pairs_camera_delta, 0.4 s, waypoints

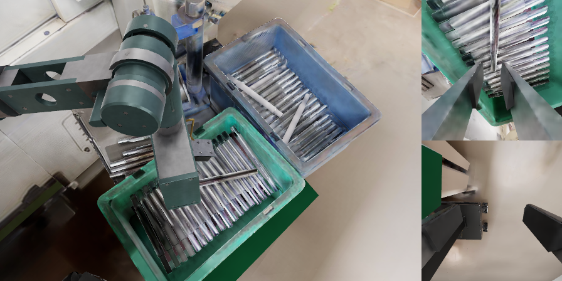R 355 244 436, -2 43 90, 90 40 -17, 80. L -50 57 560, 1 50 86, 23 84 -49, 22. Camera 668, 1 -43 -90

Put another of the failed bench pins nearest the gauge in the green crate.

R: position x=+1 y=+2 z=+0 rotation rx=-0.1 ry=+0.1 rz=+0.0 | L: position x=-22 y=-53 z=-47 rotation rx=+1.3 ry=+3.7 rz=-4.1 grip=-2
